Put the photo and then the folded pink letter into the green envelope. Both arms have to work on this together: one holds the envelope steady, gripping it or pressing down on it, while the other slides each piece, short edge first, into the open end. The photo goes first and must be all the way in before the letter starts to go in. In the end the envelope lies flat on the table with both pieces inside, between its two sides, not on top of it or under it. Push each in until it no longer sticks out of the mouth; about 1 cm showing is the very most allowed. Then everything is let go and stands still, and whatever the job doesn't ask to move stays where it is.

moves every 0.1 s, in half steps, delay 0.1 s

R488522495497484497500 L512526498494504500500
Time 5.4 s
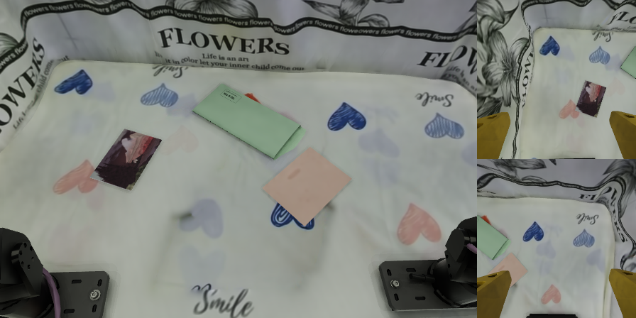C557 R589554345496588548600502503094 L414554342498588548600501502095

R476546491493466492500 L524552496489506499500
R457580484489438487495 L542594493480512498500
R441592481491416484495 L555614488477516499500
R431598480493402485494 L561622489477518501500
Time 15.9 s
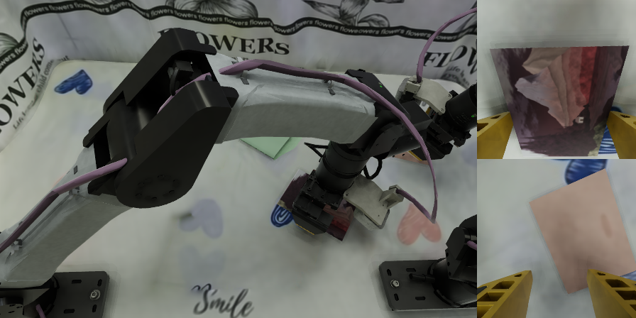C557 R584620337475595518560501580052 L538632310499600502444501417088

L499502496497508503500
L499502496497506503500
L499502496497506503500
L499504496497506503514
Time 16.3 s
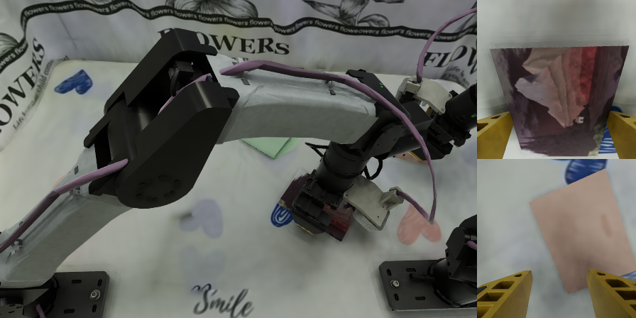C557 R584620337475595518560501580052 L538632310499600502443501418088

L498504494497506503507
L496502495496504501505
L496502495
L496502495
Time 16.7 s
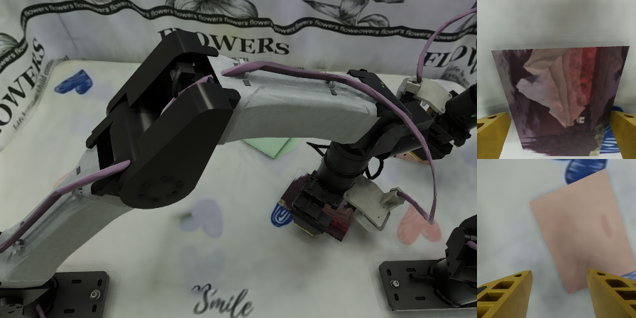C557 R584620337475595518560501580052 L538632310499600502441501419094

L496502495
L497500497
L499496498
L499488498
L499478496
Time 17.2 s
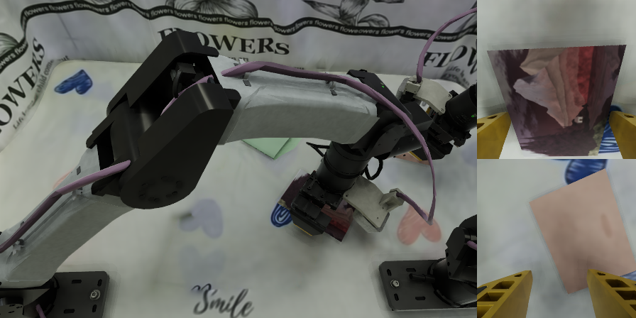C557 R584620337475595518560501580052 L538632310499600501441500420094

L499462498
L503448501
L508446504
L508452504
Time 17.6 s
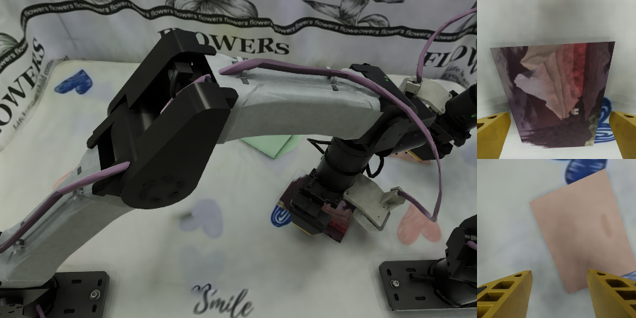C557 R584620337475595518560501580052 L537629309496600499441497420094

L505464503
L505472503
L506476504503498495500
L510476505504498494500
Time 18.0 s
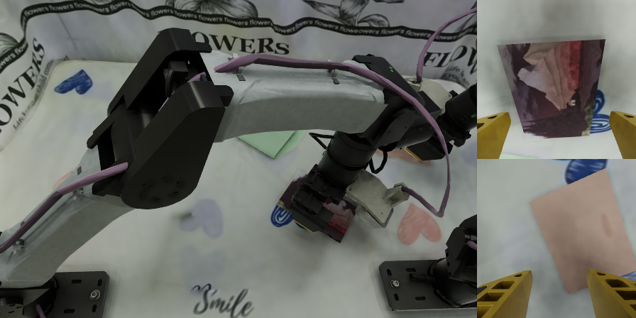C557 R584620337475595518560501580052 L537627309495600499441496420094

L510478505504498492500
L513478506504498492500
L510480505504498492500
L510482505504498492500
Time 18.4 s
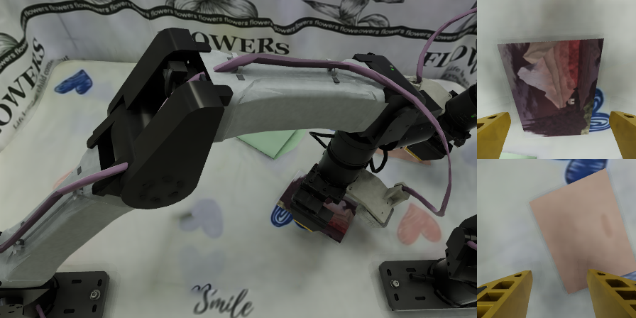C557 R584620337475595517560501580052 L537626309495600499441496420094

L508482506504500494500
L508484504504500494500
L508484504503500495500
L506484504
L505486503
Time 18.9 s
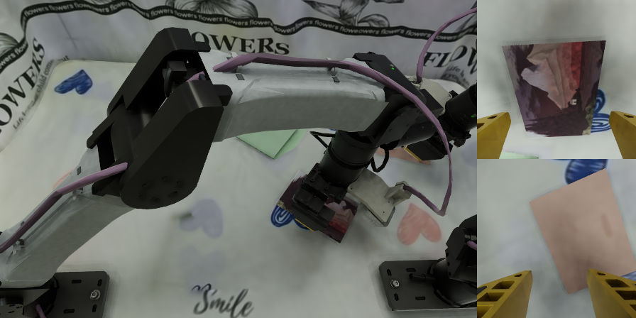C557 R584620337475595517560501580052 L537626309497600499440497420094

L503488503
L501492502
L501498502
hold
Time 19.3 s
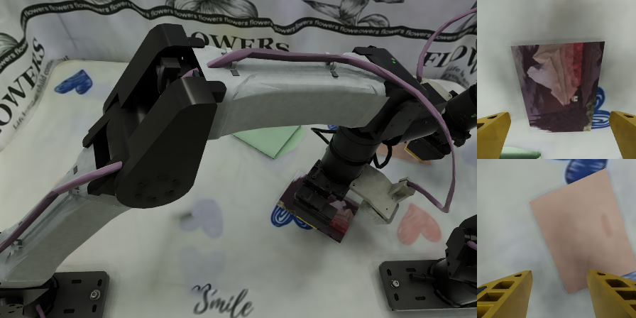C557 R584620337475595517560501580052 L538624310498600500440499420094

hold
L498504501
L497504499
L497504499
L497504499
L497504499
L497504499
L497504499
L483504518497494499500
L467502536494490496500
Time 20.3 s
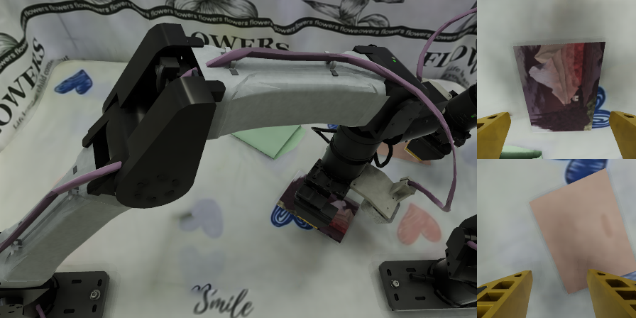C557 R584620337475595517560501580052 L538624310499600500440500420094

L437500573489480487488
L419490608484470478488
L412482631484466470484
L420480635486468463491
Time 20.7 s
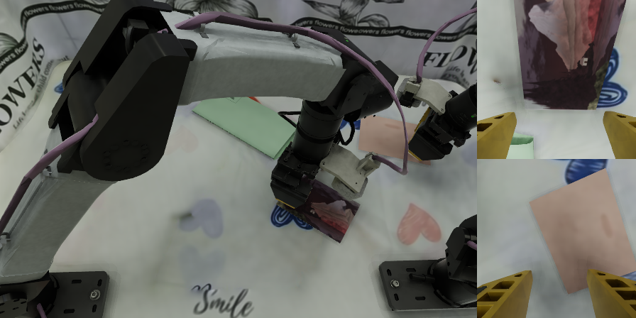C557 R584620337475595517560501580052 L526624321501600495452496413080

L424486623488472462486
L425492613488474462491
R479500481499504498500 L425494613489476459486
R459502465497506499500 L423494613491476459490
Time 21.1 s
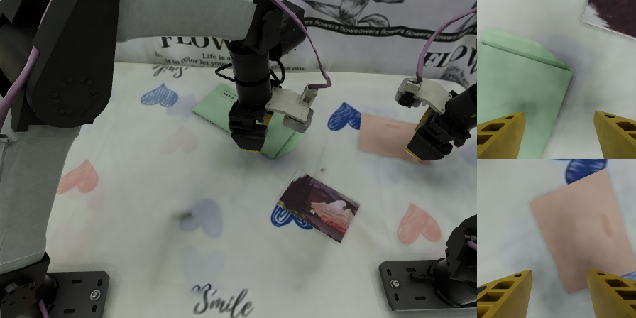C557 R583620336475595517560501580052 L509622344517598492472497404063

R427500437497510497500 L424506615493478458486
R413492425501516496500 L425518613495480459491
R402492418503516495500 L441536591497486463490
R403494416501516497500 L460556570496492470495
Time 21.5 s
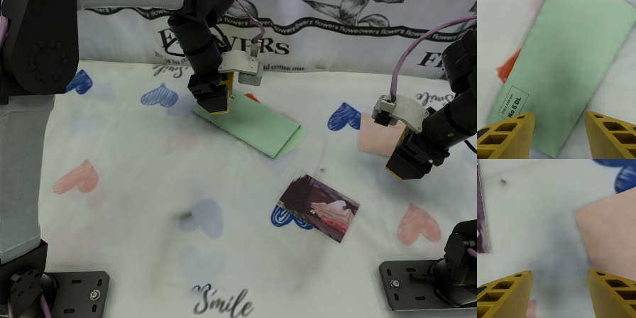C557 R570621326476596516557501582052 L493621364535594496490500401046

R406506417499516498500 L488566535495500478500
R408516418500516500500 L508564510495506485500
R423522432501518502500 L516550497494506489500
R437522453504522505500 L514544491493506492500
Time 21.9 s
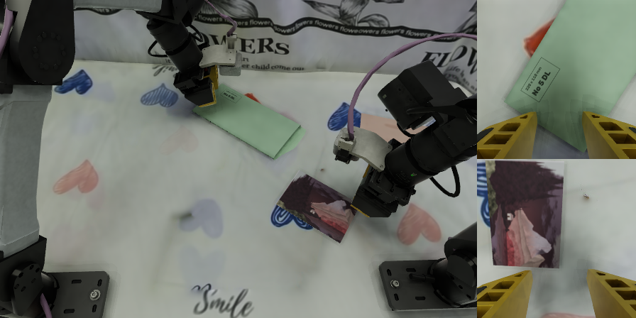C557 R552623309477596513551501586052 L488626372543590499494501400043

R455512483507524508500 L509544489493506492500
R463506497509522510500 L508546485492504494500
R476498510509520508500 L506542486492504494500
R486496515508516506500 L506538486490504495500
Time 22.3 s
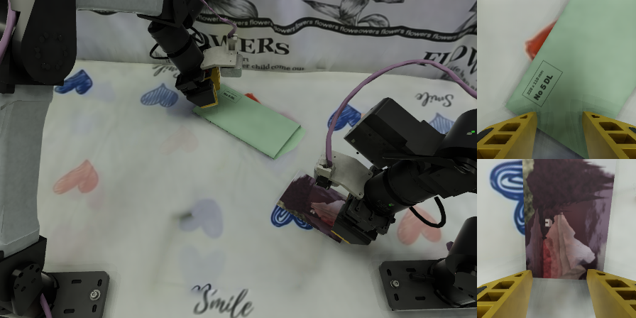C557 R546626301476596513554502584052 L489627373544590499494502400043

R491494518508512506500 L506536486490504495500
R492494515508508504500 L506536486491504497500
R494494513508506504500 L504536486491504497500
R495494512506504504500 L505530488492504496500
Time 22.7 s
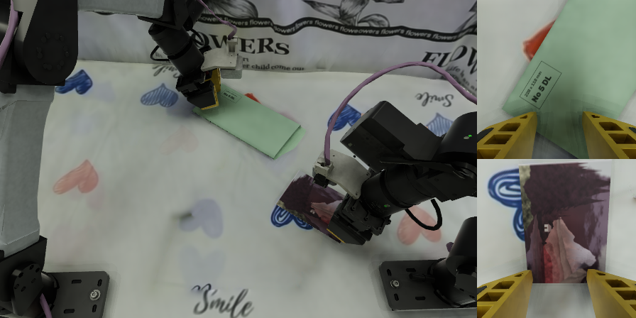C557 R545627302476596515558502582052 L489629372545589498493501400043

R495494510505504503500 L501520491495502497500
R496496508 L497520490
R497496505 L495520491
R499496503 L493520492
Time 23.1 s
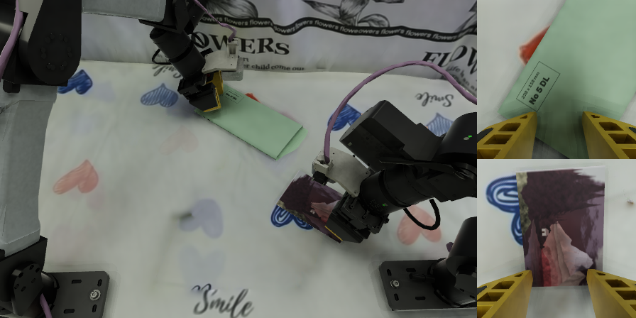C557 R544626303476596517559500581052 L490629372548588497492501400043

L491520492496500506500
L491520492496500506500
L491520492496500506500
L491520492496500506500
